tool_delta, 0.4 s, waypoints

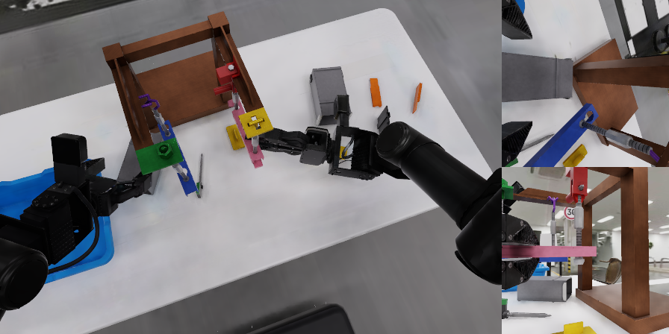R 3 688 326, -98 -2 17, -2 100 0, 14. L -259 703 266, 16 71 69, 98 -4 -19, 92. Camera 817, 0 94 35, 100 0 0

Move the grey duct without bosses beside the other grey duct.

R500500500500500500486 L503494504502499503499
